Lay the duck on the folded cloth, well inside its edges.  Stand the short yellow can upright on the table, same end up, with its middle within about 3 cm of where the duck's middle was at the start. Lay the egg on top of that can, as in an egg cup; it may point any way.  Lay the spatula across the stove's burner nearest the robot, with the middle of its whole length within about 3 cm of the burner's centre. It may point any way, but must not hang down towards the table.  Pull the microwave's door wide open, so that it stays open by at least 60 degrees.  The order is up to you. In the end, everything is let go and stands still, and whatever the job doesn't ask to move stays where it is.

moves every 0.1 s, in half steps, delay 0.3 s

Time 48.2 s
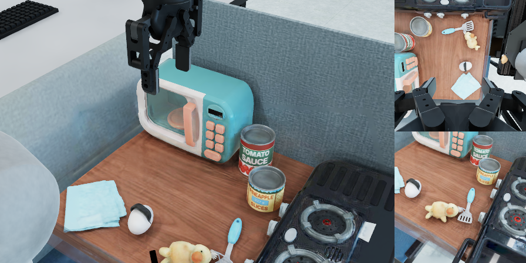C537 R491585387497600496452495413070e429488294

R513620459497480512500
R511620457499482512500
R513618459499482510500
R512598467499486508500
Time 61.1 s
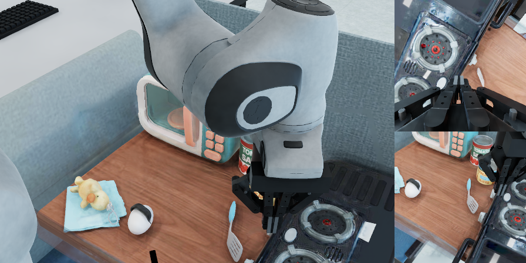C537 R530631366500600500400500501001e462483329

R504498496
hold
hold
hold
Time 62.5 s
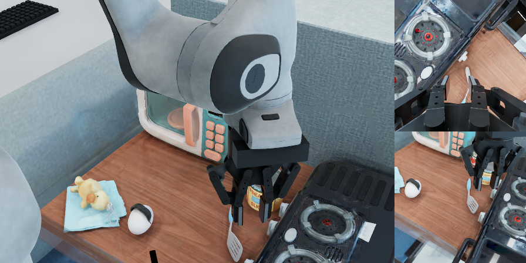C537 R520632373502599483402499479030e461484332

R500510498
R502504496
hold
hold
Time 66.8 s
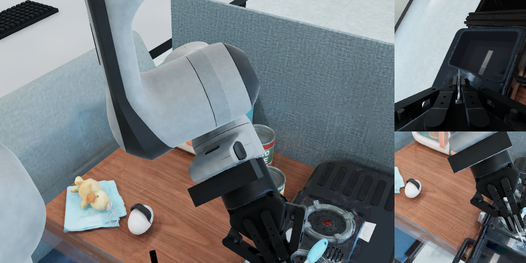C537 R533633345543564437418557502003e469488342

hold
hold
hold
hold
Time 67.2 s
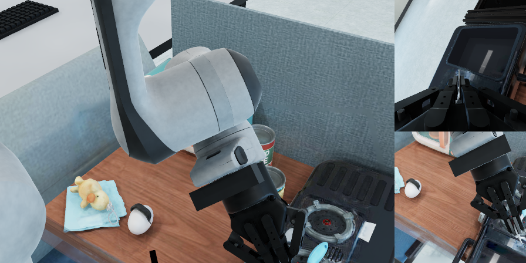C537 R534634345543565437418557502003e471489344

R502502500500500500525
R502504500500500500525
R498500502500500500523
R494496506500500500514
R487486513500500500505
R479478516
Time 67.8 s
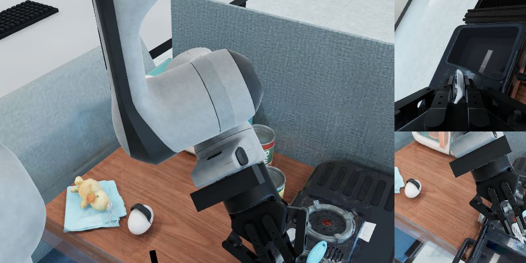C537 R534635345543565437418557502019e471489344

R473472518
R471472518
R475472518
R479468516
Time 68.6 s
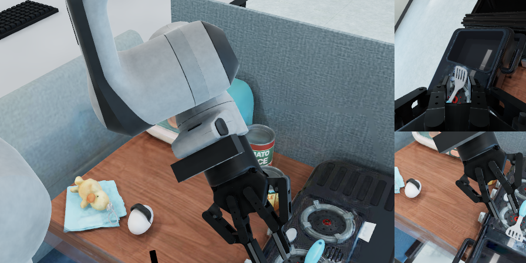C537 R527627351543565437418557502028e464486340

hold
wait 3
R499500512502498506540
R502502526505496514540
R506504554514488525540
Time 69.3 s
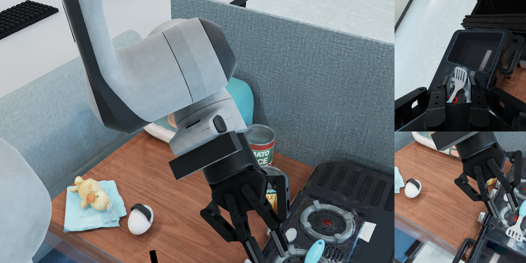C537 R527627351543565437418557502028e463485339

R511506569518480533540
R510506580525474540536
R509508578527470544527
R509508578531468544518
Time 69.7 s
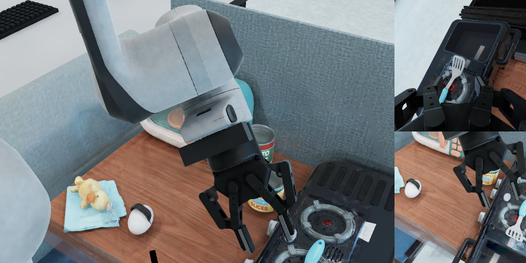C537 R527628359538574444411546499053e463485339

R509508576531466542509
R505508578533464538500
R507510576532466534500
R505510546519480521500
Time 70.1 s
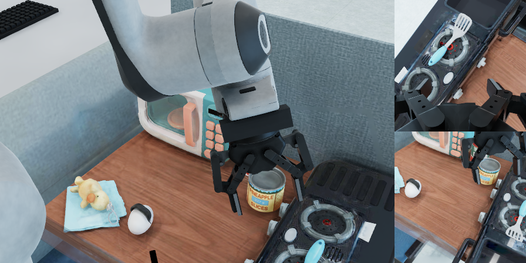C537 R529629376523592468403518484085e463485337

R505510550521478521500
R504510564528472522500
R506510556525480518500
R509514543519484515500
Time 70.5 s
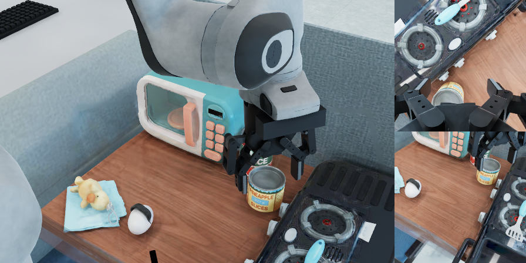C537 R530630388507599490406503465085e466486339

R503514546519482513500
R505514542519486511500
R506518524510492505500
R500512506
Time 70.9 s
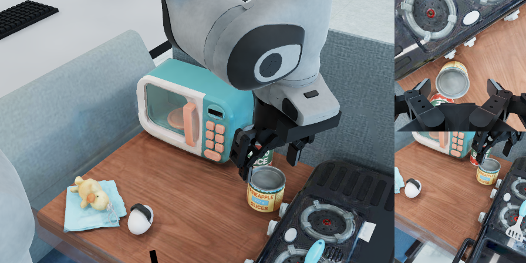C537 R531632399496600506413499451085e470488342

R500504504
hold
hold
hold
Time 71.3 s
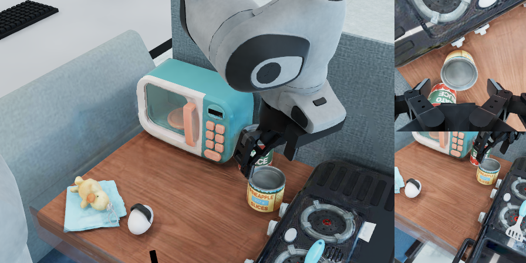C537 R531634404492599513415500447085e474490344

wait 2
R498512502
R498524502
R498540502500498500500
R500548502
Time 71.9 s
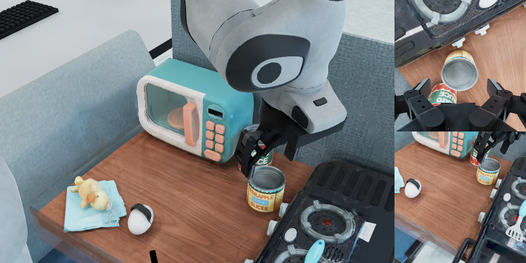C537 R532634403492599513415500447085e475490345

R500542502
R502532502
R502516502
R502510502
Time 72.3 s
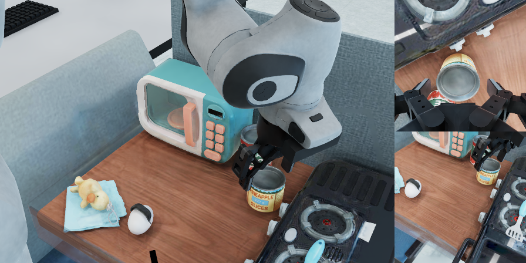C537 R531642403491599512416499446085e479493348

R500506502
hold
hold
hold
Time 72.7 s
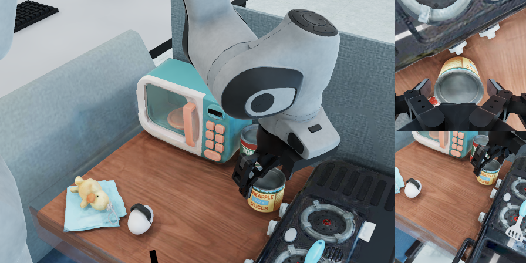C537 R531646403491599512416499446085e481495350

hold
R500500500500500500460
R500498500500500500460
R500498500500500500460
R500500500500500500460
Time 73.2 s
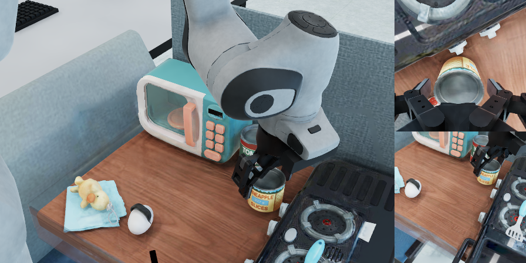C537 R531646404491599512416499446083e482496350

R500500500500500500460
R500500500500500500460
R500500500500500500460
R500484500500500500460
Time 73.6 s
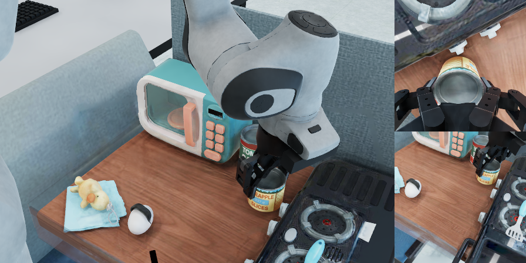C537 R531646404491599512416500446061e482496350

R500468500
R494438494500498502490
R489424487498496500490
R465438458498482500490
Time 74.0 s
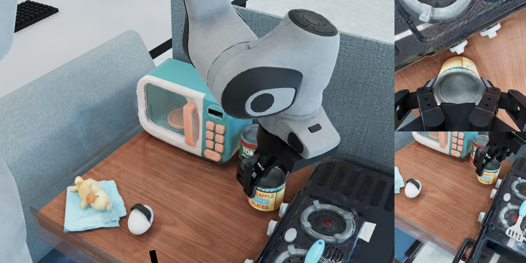C537 R532645404492599513416500446061e480495349

R443462434498470498490
R428488417498464500490
R432490423500460498490
R433496429500458500490
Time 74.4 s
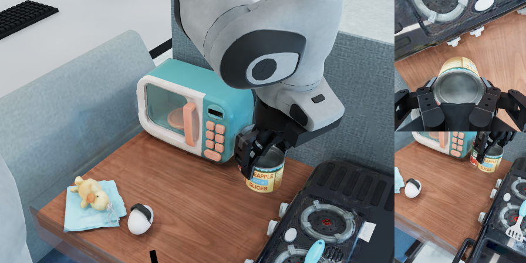C537 R527632399490599511422499438061e470488341

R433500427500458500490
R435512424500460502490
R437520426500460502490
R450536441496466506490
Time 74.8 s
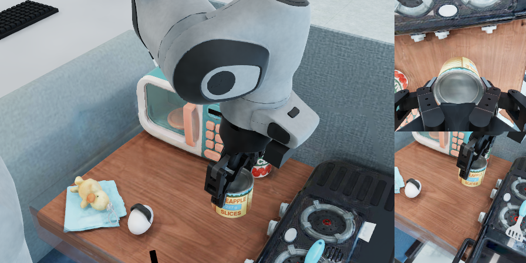C537 R513631383488599507444499417061e458483332

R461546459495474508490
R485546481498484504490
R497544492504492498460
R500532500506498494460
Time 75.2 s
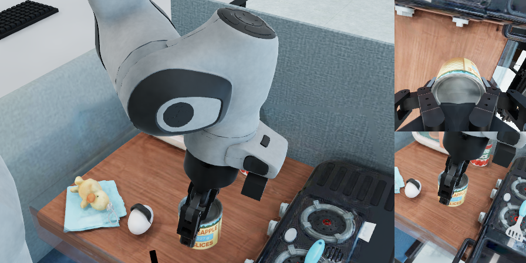C537 R500636369483598502468496405059e454482329

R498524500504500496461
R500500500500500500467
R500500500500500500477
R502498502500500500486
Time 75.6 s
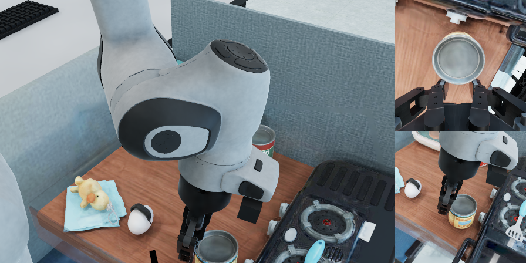C537 R499644367484599502474498404028e461484334

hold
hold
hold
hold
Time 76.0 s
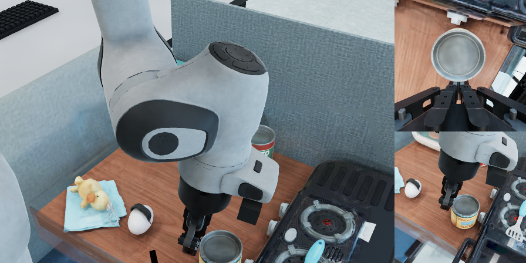C537 R499644367484599502474498404001e462484335

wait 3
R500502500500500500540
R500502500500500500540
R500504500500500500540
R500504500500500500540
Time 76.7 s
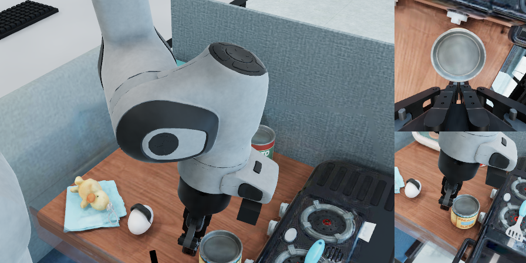C537 R499644367484599502474498404002e462484335

R504506498500500500540
R506506498500500500540
R514506497500500500540
R520504495500500500537
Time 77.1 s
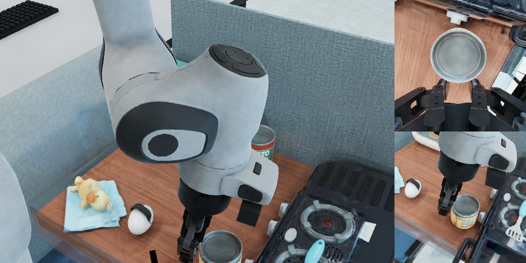C537 R499645367484599502474498404035e463485336

R531504490500500500528
R537504487500500500519
R535504490500500500510
R532502492
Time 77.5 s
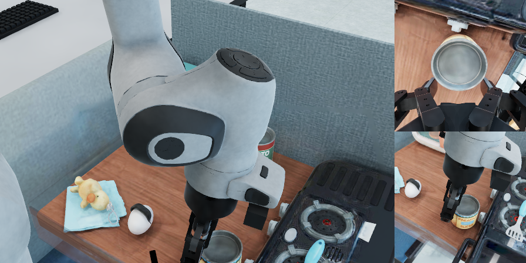C537 R502646367484599502473498404070e465485337

R520500495
R514500495
R504500496
hold
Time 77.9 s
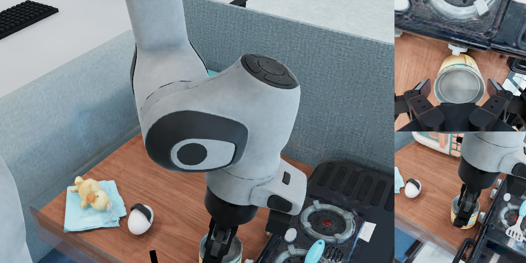C537 R509647365485599503473498404085e469486337

hold
hold
R500500498500498500460
R500500498500500500460
R500500500500500500460
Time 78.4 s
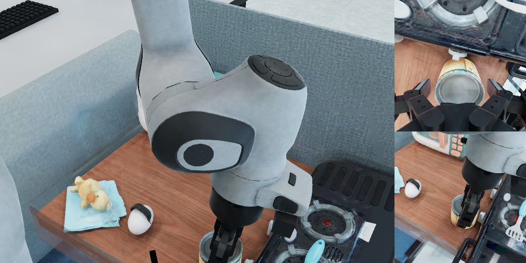C537 R510647365484599503473498404085e469487337

R500500500500500500460
R500500502500500500460
R500500500500500500460
R500500500500500500460
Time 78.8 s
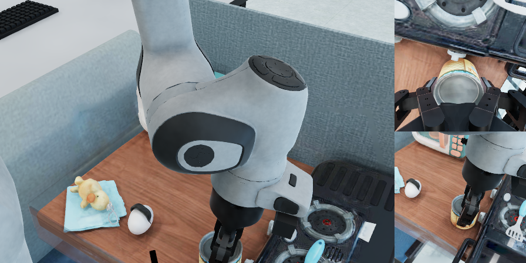C537 R510647364484599503473498404062e469487337

R498492500500500500460
R494486502
R478480506
R463480509
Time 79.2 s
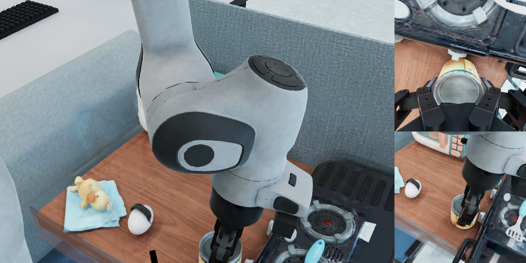C537 R510647364484599502474498404061e469486337

R453492513
R455500513
R471512510
R480514505
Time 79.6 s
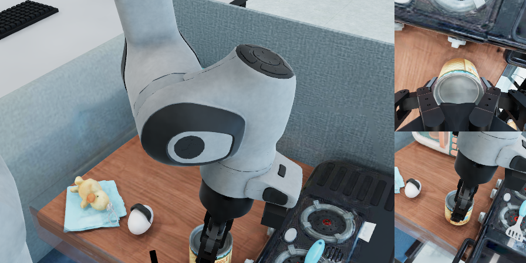C537 R505643366484599502474498404061e464485335

R492514505
R498512502
R502504502
hold
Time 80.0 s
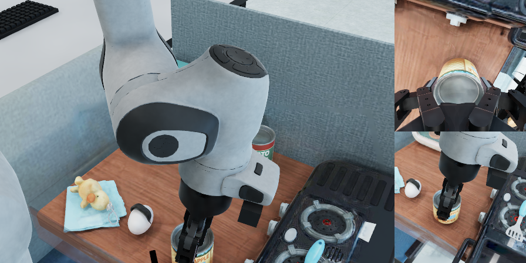C537 R499645367484599502473498404061e463485336

hold
hold
R500500502500500500524
R500500502500500500524
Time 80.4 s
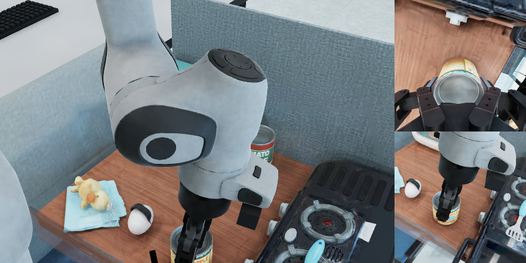C537 R499646367484599502473498404061e464485337

R500500500500500500524
R500500500500500500517
R500500500500500500508
hold
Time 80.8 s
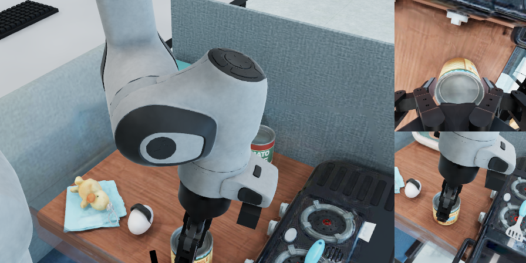C537 R499646367484599502474498404072e464485337

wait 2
R498486500
R498472500498500502500
R496446500494500506500
R496434500491500511500
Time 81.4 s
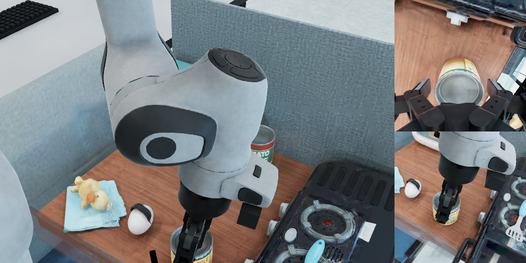C537 R499646367484599502474498404085e463485336

R471446520489498509500
R449468542488498505500
R422492562490498499500
R418498566494500496500
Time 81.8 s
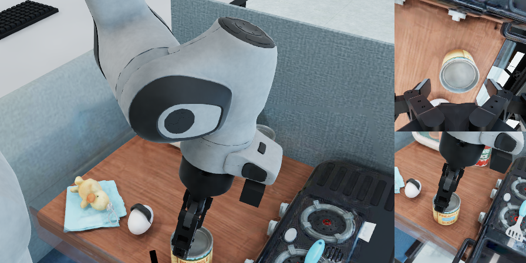C537 R498636368479598499474493404085e454482329

R432502555
R447508542
R472512524
R485516515
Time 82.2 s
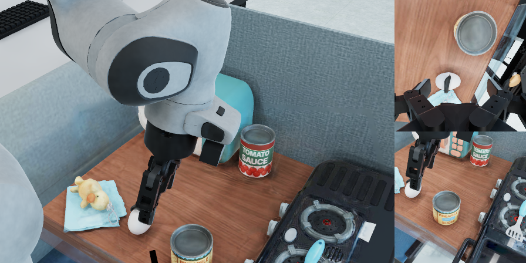C537 R483633380479598493475487404085e449482328

R496510506
R500504502
hold
hold
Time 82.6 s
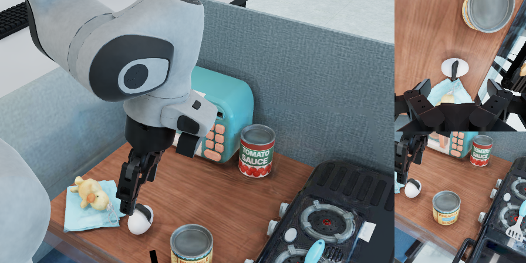C537 R477635385479598493475487404085e449482331

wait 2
R500514500504502498495
R500528500506502496495
R498548498508500493500
R498556502510500493500
R500548504512500493500
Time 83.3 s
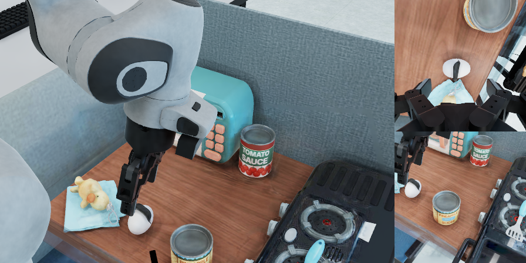C537 R477637385480598494474489404081e450483333

R500538502510500495500
R500524502508500497500
R500516502
R500508502
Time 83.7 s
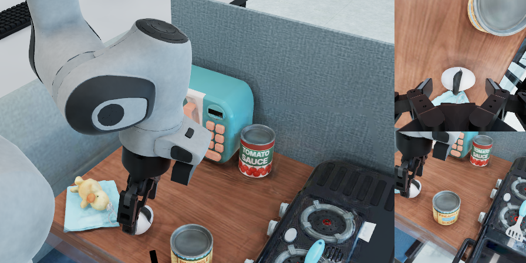C537 R477646385485599501473497404080e456485343

hold
hold
hold
hold
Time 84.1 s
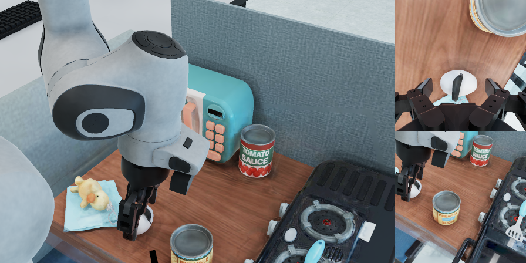C537 R477649386485599504473499404080e459487347

R502504498500500500460
R502504498500500500460
R500504500500500500460
R500502502500500500460
R500502502500500500460
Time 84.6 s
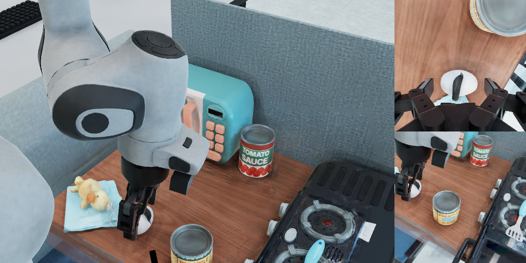C537 R477649385485599503473499404072e459487347

R500502500500500500460
R500502500500500500460
R500488500496500500460
R500474500492500503490
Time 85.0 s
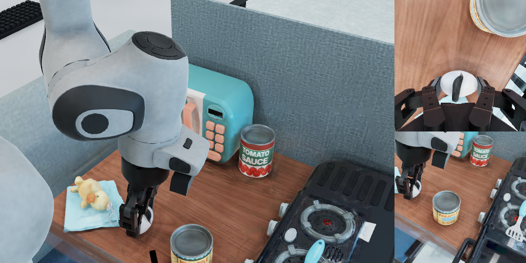C537 R477649386486599504473500404052e459487347

R504442494488486507490
R507420487487474509490
R528416474492464507490
R542424465500458504490
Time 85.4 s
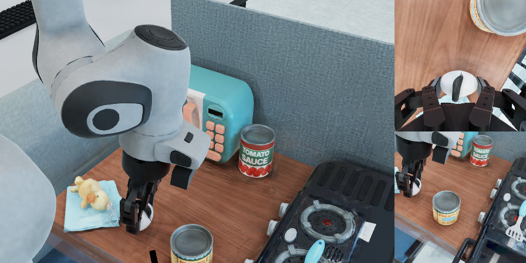C537 R477646386484599500475496403052e457486343

R558456446506454504490
R568476435506452502490
R570500437506460502490
R564508443506464500490
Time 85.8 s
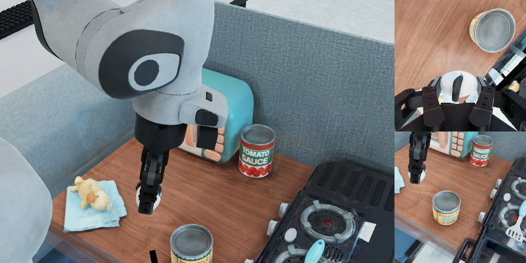C537 R483631381482598493503493400052e447482326

R546520463504476500490
R530528476504486498490
R511530491502492498490
R506524498
